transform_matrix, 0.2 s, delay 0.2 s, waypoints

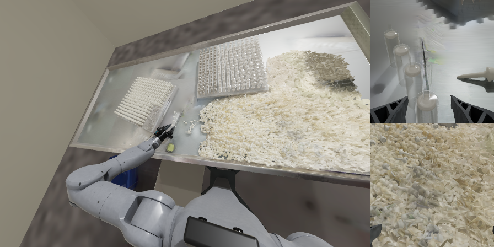R 250 -492 206, 69 42 -59, 51 -86 -1, 82. L 411 361 40, 82 -37 -44, -41 -91 0, 33. Camera 182 -4 725, 32 34 -88, 12 -94 -32
right matrix: 0.510 0.515 0.689 0.250 0.295 -0.857 0.422 -0.492 0.808 -0.012 -0.589 0.206; gripper: 0.082
left matrix: 0.402 -0.410 0.819 0.411 -0.184 -0.912 -0.366 0.361 0.897 -0.004 -0.442 0.040; gripper: 0.033

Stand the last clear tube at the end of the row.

left matrix: 0.400 -0.415 0.817 0.404 -0.181 -0.910 -0.373 0.364 0.899 0.001 -0.439 0.045; gripper: 0.034
